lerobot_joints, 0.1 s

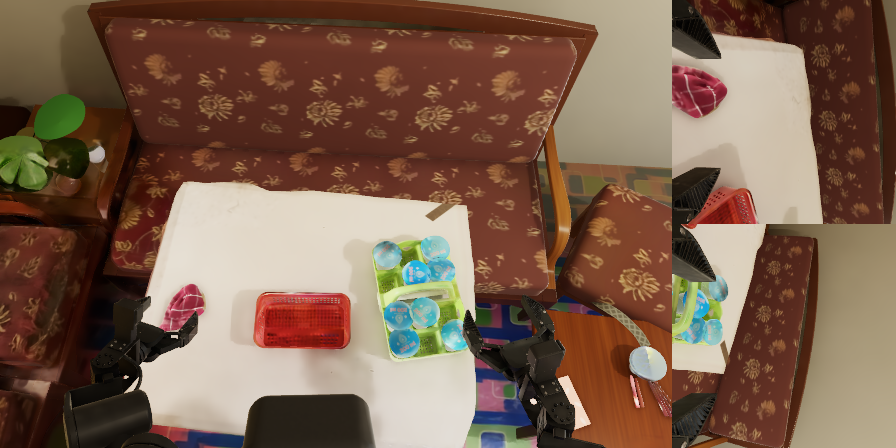R joints 31 -14 -52 -161 -37 57 30, 376 -325 299, 92 27 -29, 30 -95 6, 108. L joints 23 12 29 -155 -5 73 -47, 367 333 157, 78 -20 -59, -25 -97 1, 108. Camera 58 -40 1220, 45 3 -90, 6 -100 0
{"right_j1.pos": 30.6, "right_j2.pos": -14.2, "right_j3.pos": -51.7, "right_j4.pos": -160.8, "right_j5.pos": -37.2, "right_j6.pos": 57.4, "right_j7.pos": 29.8, "right_grip.pos": 100, "left_j1.pos": 22.8, "left_j2.pos": 12.4, "left_j3.pos": 28.7, "left_j4.pos": -154.6, "left_j5.pos": -5.3, "left_j6.pos": 73.4, "left_j7.pos": -47.4, "left_grip.pos": 100}

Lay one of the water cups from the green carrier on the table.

{"right_j1.pos": 31.2, "right_j2.pos": -20.7, "right_j3.pos": -50.4, "right_j4.pos": -159.4, "right_j5.pos": -38.0, "right_j6.pos": 57.7, "right_j7.pos": 29.9, "right_grip.pos": 100, "left_j1.pos": 22.8, "left_j2.pos": 12.4, "left_j3.pos": 28.7, "left_j4.pos": -154.6, "left_j5.pos": -5.3, "left_j6.pos": 73.4, "left_j7.pos": -47.4, "left_grip.pos": 100}
